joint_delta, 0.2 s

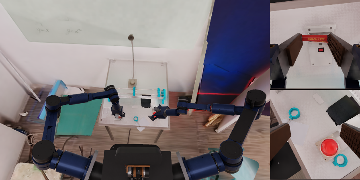R joints -15 39 -109 66 32 27, 402 -120 123, 31 48 -82, 84 -54 0, 75. L joints 10 69 -74 91 -67 -58, 393 142 47, 1 -1 -100, 14 99 -1, 43. Camera -89 18 1334, 50 0 -87, 1 -100 1

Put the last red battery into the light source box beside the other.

R500500500500500500501 L500499501502489461495
